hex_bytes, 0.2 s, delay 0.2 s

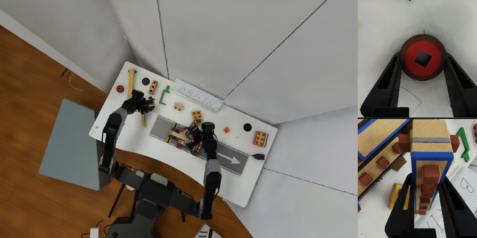R 69 1292 63, -58 74 34, -38 -61 70, 31. L -202 1413 238, 49 87 10, 21 -1 -98, 51. Camera 1430, 0 99 11, 100 0 0

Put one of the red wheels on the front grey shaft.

7FB804802800800800FFF84D80C76B7FA7F87FCE5B
